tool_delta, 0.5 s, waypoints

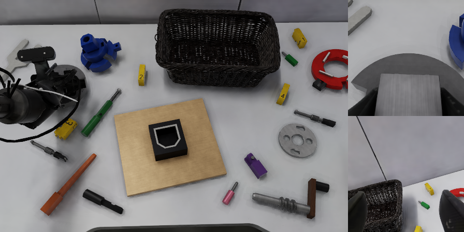R 317 375 279, 1 17 98, 96 27 -5, 61. L -271 650 472, -13 65 75, 99 1 17, 44. Camera 698, 1 87 50, 100 -1 0

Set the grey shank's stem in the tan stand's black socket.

R497446546525500511499 L578510455494517494456
